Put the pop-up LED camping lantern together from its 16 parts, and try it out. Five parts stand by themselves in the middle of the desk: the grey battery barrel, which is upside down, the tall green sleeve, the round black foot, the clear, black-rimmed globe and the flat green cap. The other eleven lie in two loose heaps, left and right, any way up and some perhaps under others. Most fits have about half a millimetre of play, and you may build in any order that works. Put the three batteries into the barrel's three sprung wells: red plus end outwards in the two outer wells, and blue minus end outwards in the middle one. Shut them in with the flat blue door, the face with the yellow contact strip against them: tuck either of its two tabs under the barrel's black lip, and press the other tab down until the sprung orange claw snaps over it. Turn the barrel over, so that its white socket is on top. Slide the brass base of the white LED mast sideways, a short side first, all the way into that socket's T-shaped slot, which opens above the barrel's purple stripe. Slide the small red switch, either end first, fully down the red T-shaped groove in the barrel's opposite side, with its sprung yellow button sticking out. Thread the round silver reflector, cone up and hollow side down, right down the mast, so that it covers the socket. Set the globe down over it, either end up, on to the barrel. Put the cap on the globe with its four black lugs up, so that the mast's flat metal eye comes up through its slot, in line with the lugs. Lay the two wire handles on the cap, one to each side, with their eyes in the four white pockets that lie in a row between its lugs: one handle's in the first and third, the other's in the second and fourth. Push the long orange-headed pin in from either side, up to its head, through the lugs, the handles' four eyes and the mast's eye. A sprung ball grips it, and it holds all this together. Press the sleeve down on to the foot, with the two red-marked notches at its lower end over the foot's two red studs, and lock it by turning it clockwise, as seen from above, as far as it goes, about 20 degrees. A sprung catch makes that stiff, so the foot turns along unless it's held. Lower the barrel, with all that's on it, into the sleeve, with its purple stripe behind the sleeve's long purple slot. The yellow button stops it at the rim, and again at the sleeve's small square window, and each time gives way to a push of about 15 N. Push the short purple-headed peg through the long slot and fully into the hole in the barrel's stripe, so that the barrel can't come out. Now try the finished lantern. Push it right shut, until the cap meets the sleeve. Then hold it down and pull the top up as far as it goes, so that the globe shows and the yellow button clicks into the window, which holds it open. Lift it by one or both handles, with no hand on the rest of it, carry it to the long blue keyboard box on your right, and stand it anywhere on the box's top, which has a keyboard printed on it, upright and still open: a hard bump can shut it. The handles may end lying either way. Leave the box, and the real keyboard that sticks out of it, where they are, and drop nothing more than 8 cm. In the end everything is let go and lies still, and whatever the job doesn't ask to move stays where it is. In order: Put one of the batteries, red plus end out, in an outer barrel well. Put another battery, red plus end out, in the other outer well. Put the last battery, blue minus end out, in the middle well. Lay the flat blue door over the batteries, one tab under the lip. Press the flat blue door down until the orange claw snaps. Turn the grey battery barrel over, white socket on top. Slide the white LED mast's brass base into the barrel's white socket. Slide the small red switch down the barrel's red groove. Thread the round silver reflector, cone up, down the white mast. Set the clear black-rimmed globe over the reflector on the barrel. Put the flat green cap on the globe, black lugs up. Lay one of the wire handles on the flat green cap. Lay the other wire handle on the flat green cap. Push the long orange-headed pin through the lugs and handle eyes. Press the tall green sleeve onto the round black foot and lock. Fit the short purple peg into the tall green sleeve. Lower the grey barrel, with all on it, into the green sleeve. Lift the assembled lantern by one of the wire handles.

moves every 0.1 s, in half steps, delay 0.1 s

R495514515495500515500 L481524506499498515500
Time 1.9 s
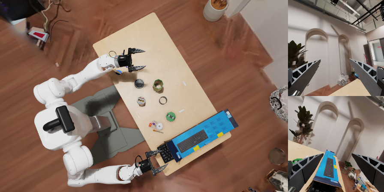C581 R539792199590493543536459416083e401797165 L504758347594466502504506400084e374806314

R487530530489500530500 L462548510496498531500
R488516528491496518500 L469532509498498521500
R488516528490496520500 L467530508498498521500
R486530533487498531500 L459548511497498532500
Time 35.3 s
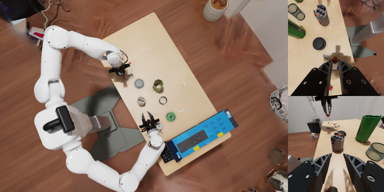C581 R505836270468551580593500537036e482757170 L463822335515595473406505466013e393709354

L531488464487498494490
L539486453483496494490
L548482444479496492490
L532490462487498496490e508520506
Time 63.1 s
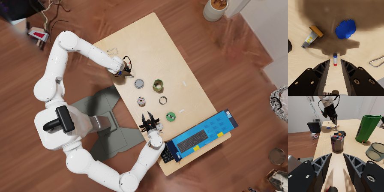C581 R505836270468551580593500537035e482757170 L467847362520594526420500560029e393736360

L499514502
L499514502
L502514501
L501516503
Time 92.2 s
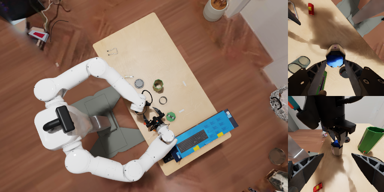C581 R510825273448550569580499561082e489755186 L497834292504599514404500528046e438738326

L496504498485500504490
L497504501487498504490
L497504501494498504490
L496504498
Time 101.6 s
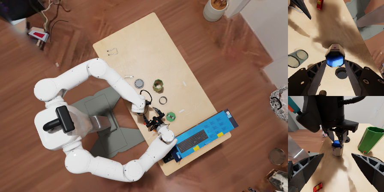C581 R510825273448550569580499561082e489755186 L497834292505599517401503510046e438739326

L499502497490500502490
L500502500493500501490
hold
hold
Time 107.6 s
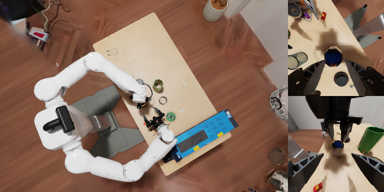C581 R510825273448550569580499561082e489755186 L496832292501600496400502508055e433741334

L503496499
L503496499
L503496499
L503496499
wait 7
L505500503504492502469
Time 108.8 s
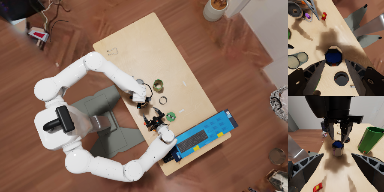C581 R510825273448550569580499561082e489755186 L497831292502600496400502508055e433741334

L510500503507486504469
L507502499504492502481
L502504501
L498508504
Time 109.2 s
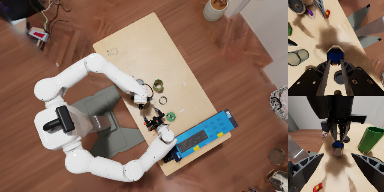C581 R510825273448550569580499561082e489755186 L498831292501600498400501502025e434741332

L496510503
L497512501
L497512501
L497512501
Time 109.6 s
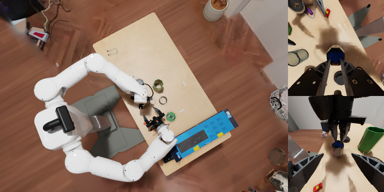C581 R510825273448550569580499561082e489755186 L498832293501600498400501502025e434741332

L498512499
L498510499
L498510499
L498510499
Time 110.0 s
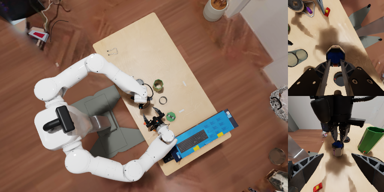C581 R510825273448550569580499561082e489755186 L498834293501600498400501502025e434742332

L498510499
L498510499
L498508499
L498506499
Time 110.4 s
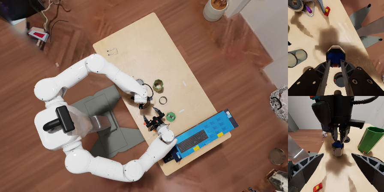C581 R510825273448550569580499561082e489755186 L498834293501600498400501502025e434743332

L498506499
L496506500
L496506500
L497504501
L497504501
L497504501
L497504501
L496504500
L496504500
L497504501
L497504501
L497504501
L497482496
L496460494
L498464495
L504480500
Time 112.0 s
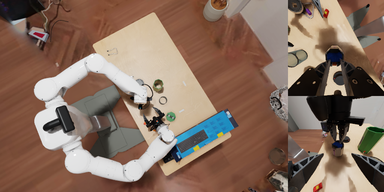C581 R510825273448550569580499561082e489755186 L498831292501600499400501503025e434741332

L500494500
hold
hold
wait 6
L500486500505506498540
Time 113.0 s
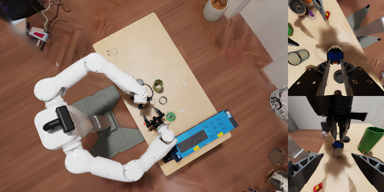C581 R510825273448550569580499561082e489755186 L498830292501600498400501502025e434739332

L499472497511514496540
L499478497517524493539
L498494495520530492520
L496504494521532493508
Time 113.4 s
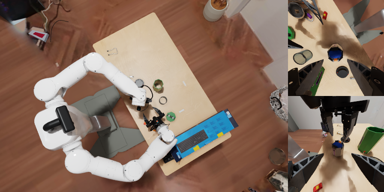C581 R510825273448550569580499561082e489755186 L498826292504600506401504514071e435736331

L496504494520530492500
L496502494520530492500
L498502495521532493500
L497502492522532491500
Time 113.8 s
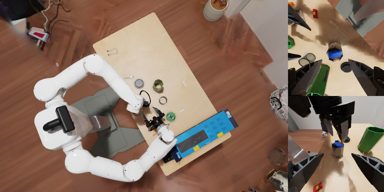C581 R510825273448550569580499561082e489755186 L497826291513597518406505535075e436732328

L496502494521532490500
L496504494520532492500
L496504496521532493500
L496502494521532493500
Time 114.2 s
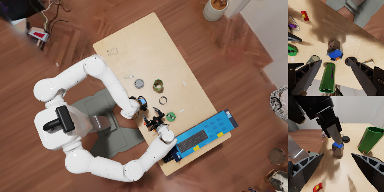C581 R510825273448550569580499561082e489755186 L497827290524593528417505555075e438728325

L496502494520530492500
L499510497514520494500
L500516500508510497500
L504518502503506499500
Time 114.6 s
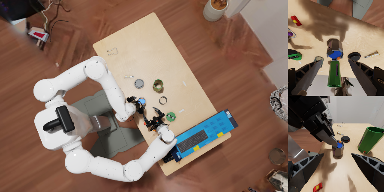C581 R510825273448550569580499561082e489755186 L496827289533588534427501568075e439726321

L504518502503506499500
L502518501503506499500
L502518501503506499500
L502514501
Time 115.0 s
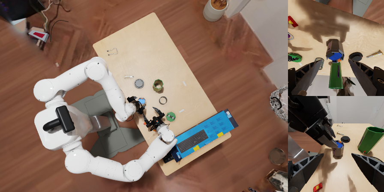C581 R510825273448550569580499561082e489755186 L497830289535587534430500571075e440727320

L500508500
L501504498
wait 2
L504518502502500501496
L504530504
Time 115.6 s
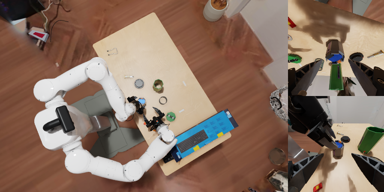C581 R510825273448550569580499561082e489755186 L497831289536587534430500572075e440728320

L504528504
L503524504
L503520504
L503518504
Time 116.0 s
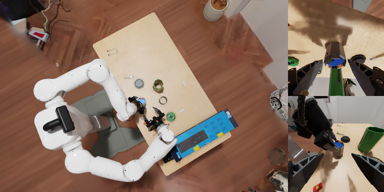C581 R510825273448550569580499561082e489755186 L498837290535587535430499571072e441732319

L504512502
L502512501
L502516501
L503516504
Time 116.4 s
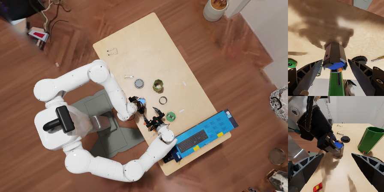C581 R510825273448550569580499561082e489755186 L499839291535587535430499571072e442733319

L501512503
L500506500
hold
hold
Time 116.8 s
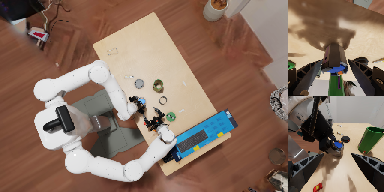C581 R510825273448550569580499561082e489755186 L499841291535587535430499571072e442735318

hold
L502502501499502497474
L502502501499500497474
L497502501500500500484
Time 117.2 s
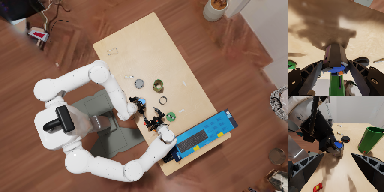C581 R510825273448550569580499561082e489755186 L499841291536586535430500572061e442735318

L497502501499500502487
L497500501499500502487
L497500501500500500487
hold
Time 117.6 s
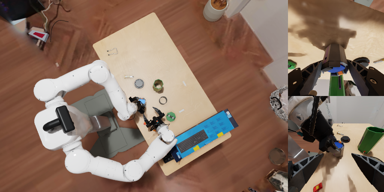C581 R510825273448550569580499561082e489755186 L499841291536587535431500572060e442735319

hold
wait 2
R500500500500500500494 L500470500
R500500500500500500494 L500440500497498501490
L510448498
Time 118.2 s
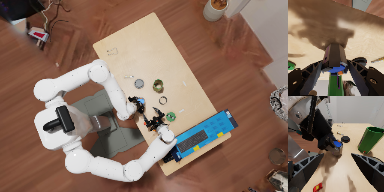C581 R510825273448550569580499561079e489755186 L497839291534587535430499572060e441733320

L513466500484494496490
L505480498469490500490
L508480502462486499490
L506484501462486499490
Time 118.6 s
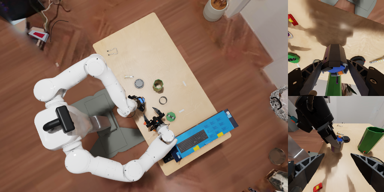C581 R510825273448550569580499561077e489755186 L498833291532592523427509568060e437730327

L503488499464486500490
L504488500464486500490
L504488500462486499490
L505488503462486499490
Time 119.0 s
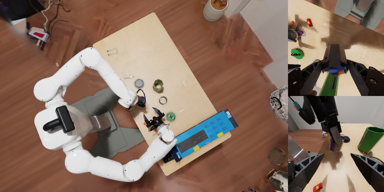C581 R510825273448550569580499561077e489755186 L497832291530595504422522558060e430733338

L505488503462486499490
L507488504464484500490
L508488506464484500490
L507488504464486500490
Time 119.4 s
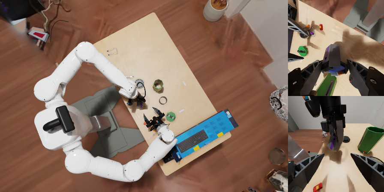C581 R510825273448550569580499561077e489755186 L497831291529593479416535541060e420738347

L506488505464484500490
Re504490504 L509488504464484500490e459538524
Re504490504 L508488506464484500490e461538521
L506490505462484499490
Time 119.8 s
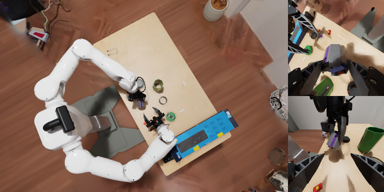C581 R510825273448550569580499560077e489755186 L496829291530586458412542523060e412744352

L506490505464486500490
L505490507464486500490
L508488506464484500490
L505490507463484502490
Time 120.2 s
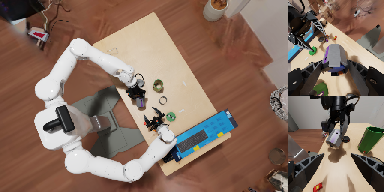C581 R510826273448550569580500561077e489755186 L496827290534572440410544503060e406750355

R495494506507510513500 L506490505464486500490
R490490511513520522500 L507492508466486501490
R487496504513522527500 L505490507465484503490
R487494504515522528500 L505490507463484502490
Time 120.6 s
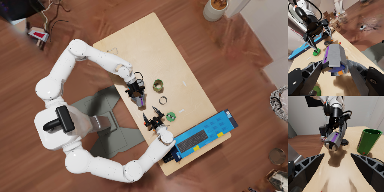C581 R509824275449540576584504554077e488757184 L496826291539555427410541483060e401755355

R486492506515524528500 L505490507464486500490
R485496504514522530500 L504494509466486501490
R485494504515522528500 L505492507466486501490
R486494506513522527500 L504492506465486503490
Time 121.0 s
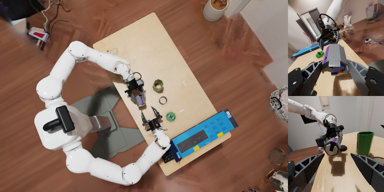C581 R506822277457521588590517540077e485761179 L496824291546536419412533465060e398761355

R487492504515522528500 L504492506463486502490e484542487
R486492506515522528500 L503490504463486502490e485544486
R485494504515522528500 L504492502463486502490
R486492506515522528500 L504492502463486502490
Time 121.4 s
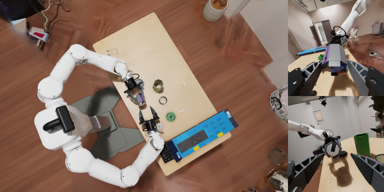C581 R504820279469504595591531528077e482765175 L496822292553515417416519450060e395769352

R486494506515522528500 L504492502463486502490
R484492505515522528500 L503492504466486501490
R485494504513520527500 L498478508475490501490
R487496503511518523500 L495468511484494501490
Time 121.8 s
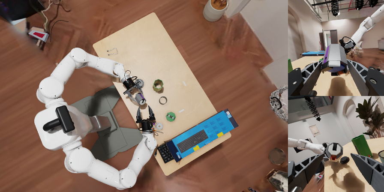C581 R502818280484490598588544519077e478769172 L496821292560497420421506440060e394774350

R492496503509514518500 L497464514489496499490
R488494505505508512500 L500478509494498499490
R486492506504506506500e488508487 L503490504e492508498
R487490504503504504500e488506487 L504494502e493510496
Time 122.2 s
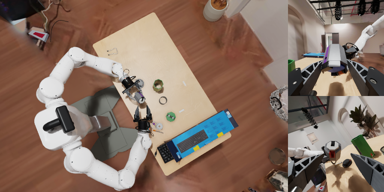C581 R499817282495482598583554514077e476771170 L494816294563491423422500437060e391774351

R489494504501504503500 L504494502
R491494504501504503500 L503494499
R488494505503502504500 L503494499
R488494505 L504496502
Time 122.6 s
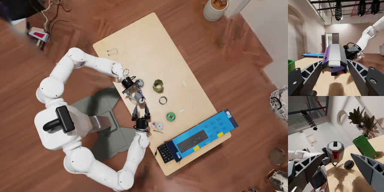C581 R496815283498480598582556513077e474772168 L494816294563490423422499437060e390775350

R495496502 L503498504
hold
hold
hold
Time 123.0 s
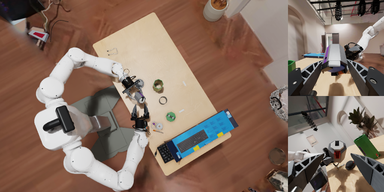C581 R495815284499480598581557513077e474772168 L495816294563490423422500437060e390775350

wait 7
R499496520499502502500
R498492535
R494490530
R496492525
R500494527
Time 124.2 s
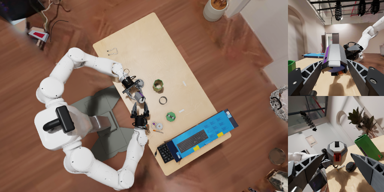C581 R495814288500480598581557511077e475773170 L495816294563490423422500437060e390775350

R499492529
R500496518
R500498513
R501496516
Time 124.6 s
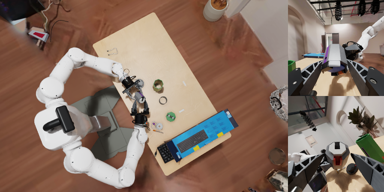C581 R495813292500480598581558512077e476774171 L495816294563490423422500437060e390775350

R500494518
R500494518
R500496518
R500496513
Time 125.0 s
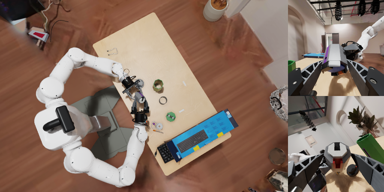C581 R495813295500480598581558511077e476774173 L495816294563490423422500437060e390775350

R501498507
R500498504
R500498504
R500498504
R500496504
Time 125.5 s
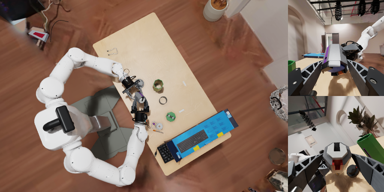C581 R495813296500480598581558511077e476774174 L495816294563490423422500437060e390775350

R501498503
hold
hold
R500500500500500500469
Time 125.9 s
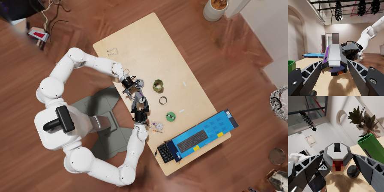C581 R495812296500480598581557512077e477774174 L495816294563490423422500437060e390775350

R500500500500500500469
R500500500500500500481
R500500500500500500487
R500500500500500500487
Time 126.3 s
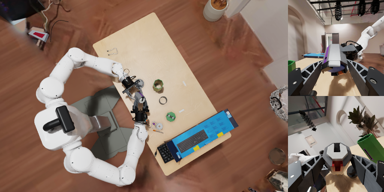C581 R495812296500480598581558512060e477774174 L495816294563490423422500437060e390775350

R500500500500500500487
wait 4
L500500500500500500514
L500500500500500500513
L500500500500500500510
hold
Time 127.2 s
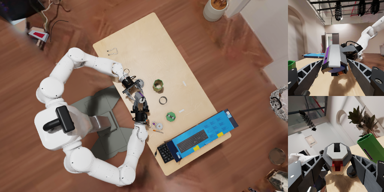C581 R495813296500481598581558511060e477774174 L495815294563490423422500437071e389775350

R501510503488502492490 L480504521
R503522504477504484490 L462506544
R504522502472504479490 L458516562505494512500
R505524503472504479490 L464520563510490521500
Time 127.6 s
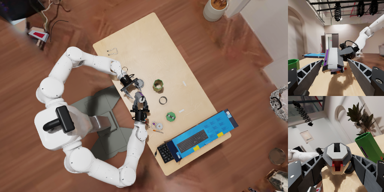C581 R496816297501492600585552504060e478772173 L490816300563491423422499437071e386774352

R504522504474502480490 L474518547513488527500
R504522504474502480490 L484514537514486530500e449462521
R504522504475504479490 L487510527513486531500e453464517
R504522504475504479490e501490494 L490510529513484531500
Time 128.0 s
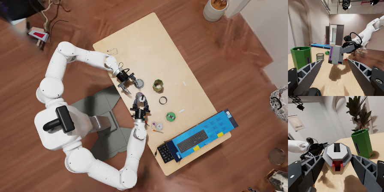C581 R497822298504512599592539492060e479767172 L486820309570511429430490429071e377766356

R503524504472504479490e500492496 L489510526515486532500
R507520504474506480490 L491508527516486530500
R506520505474504480490 L490510529516486530500
R504522506474502480490 L488510528513488531500
